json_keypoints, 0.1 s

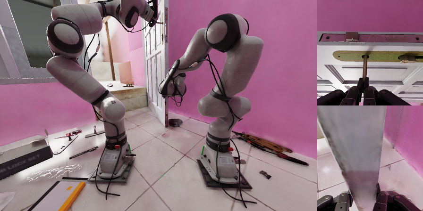R 464 -7 324, 73 29 -62, 37 -93 0, 39. L 444 77 947, 93 -37 -1, -1 0 -100, 7. Camera -532 -1 537, 96 7 -28, 6 -100 -2
{"right": {"points": [376.7, -42.6, 398.3, 453.1, 20.1, 324.2, 475.3, -34.8, 324.1]}, "left": {"points": [332.5, 121.0, 948.6, 444.0, 77.1, 933.7, 444.3, 77.2, 961.0]}}

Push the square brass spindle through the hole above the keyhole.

{"right": {"points": [370.8, -43.2, 397.5, 454.2, 1.7, 323.2, 461.8, -17.1, 323.1]}, "left": {"points": [333.1, 119.1, 949.5, 444.7, 75.1, 938.4, 444.8, 75.1, 958.4]}}
